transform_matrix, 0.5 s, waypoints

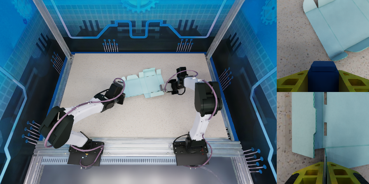R 397 -197 27, 26 48 -84, 89 21 39, 3. L 311 123 99, 63 -17 -76, -26 -97 0, 31. Camera -153 0 954, 49 0 -87, 0 -100 0
right matrix: -0.367 0.894 0.257 0.397 0.853 0.212 0.478 -0.197 0.372 0.395 -0.840 0.027; gripper: 0.003
left matrix: 0.733 -0.259 0.629 0.311 -0.199 -0.966 -0.166 0.123 0.650 -0.003 -0.760 0.099; gripper: 0.031

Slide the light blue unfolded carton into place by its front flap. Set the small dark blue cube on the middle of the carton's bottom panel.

right matrix: -0.367 0.894 0.257 0.397 0.853 0.212 0.478 -0.197 0.372 0.394 -0.840 0.027; gripper: 0.000
left matrix: 0.738 -0.251 0.627 0.306 -0.197 -0.968 -0.156 0.128 0.646 -0.009 -0.763 0.108; gripper: 0.021
